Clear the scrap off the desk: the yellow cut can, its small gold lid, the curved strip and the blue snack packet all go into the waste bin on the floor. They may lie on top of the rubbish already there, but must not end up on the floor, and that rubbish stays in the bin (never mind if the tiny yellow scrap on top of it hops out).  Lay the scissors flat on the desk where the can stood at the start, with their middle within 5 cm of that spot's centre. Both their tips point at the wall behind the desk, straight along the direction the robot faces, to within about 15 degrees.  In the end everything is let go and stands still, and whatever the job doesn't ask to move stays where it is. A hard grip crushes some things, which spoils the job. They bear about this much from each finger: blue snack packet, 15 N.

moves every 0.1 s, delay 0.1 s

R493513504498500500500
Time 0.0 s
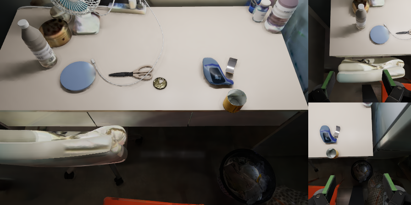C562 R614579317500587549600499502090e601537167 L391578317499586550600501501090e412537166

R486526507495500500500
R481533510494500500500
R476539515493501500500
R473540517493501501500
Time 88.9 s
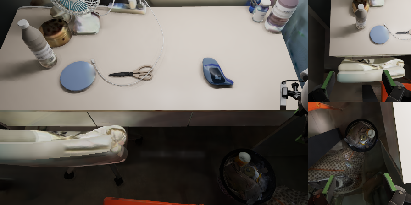C562 R610662312501599489530511595090e596511241 L391578317499586550600501501090e412537166

R456502562504513504500
R461502557504510505500
R460503558504511505500
R459503559505512505500
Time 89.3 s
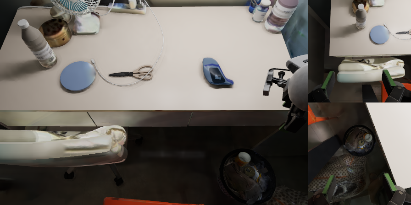C562 R602662321501599490541509591090e600512247 L391578317499586550600501501090e412537166

R456503563505513504500
R460502556505510505500
R459502557504511505500
R460503558504512505500
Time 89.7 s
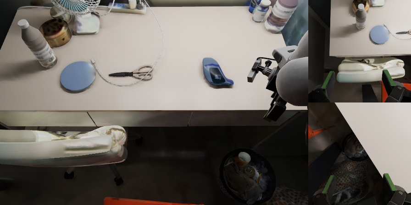C562 R593663330501600492551507586090e603514254 L391578317499586550600501501090e412537166

R458503562505514504500
R463503554504511504500
R462504555503511504500
R462504556503512504500
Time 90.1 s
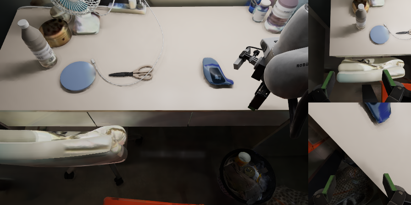C562 R585664339501600495561504579090e605517261 L391578317499586550600501501090e412537166

R459504559503514503500
R465504552502511503500
R464505551501511503500
R464505553501512502500
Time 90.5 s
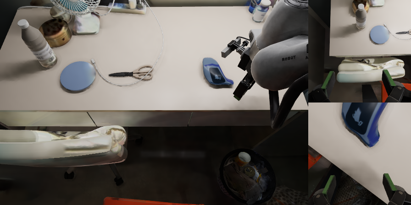C562 R576664348500600498570501571090e605521268 L391578317499586550600501501090e412537166

R463505555501514502500
R466505550501512502500
R468505547501510502500
R472505543501509502500
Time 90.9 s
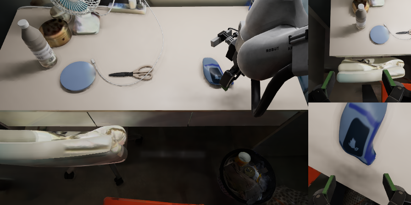C562 R568665357501600499578500563090e603524274 L391578317499586550600501501090e412537166

R475505540501508502500
R477504537500507502500
R479504534500506502500
R482504532500505502500
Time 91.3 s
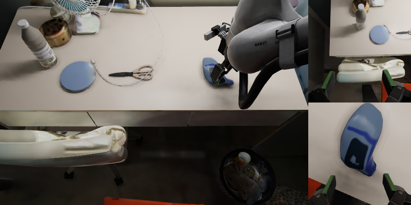C562 R564665362501600499582500557090e601527278 L391578317499586550600501501090e412537166

R483504530501505502500
R484504529501504502500
R484504528501504501500
R484504527500504501500
